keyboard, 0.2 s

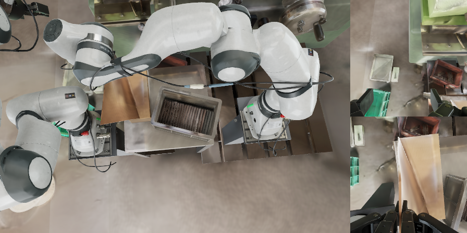R -293 849 366, 12 99 3, 99 -12 -3, 7. L -519 672 540, -2 89 46, 100 -2 7, 89. Camera 1126, -1 97 23, 100 1 0

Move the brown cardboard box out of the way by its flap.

R> a4 r8 s2 x7
